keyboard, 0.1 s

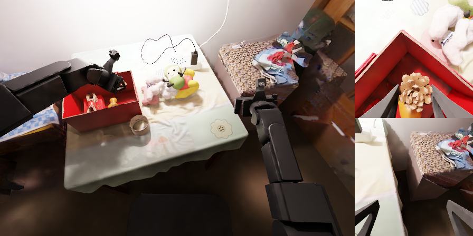R 300 512 388, 10 53 84, 99 -16 -2, 99. L -234 492 445, 29 85 44, 84 0 -55, 44. Base. Camera 621, 1 86 50, 100 -1 0

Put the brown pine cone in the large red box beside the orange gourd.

L> d2 f16 w2 x7
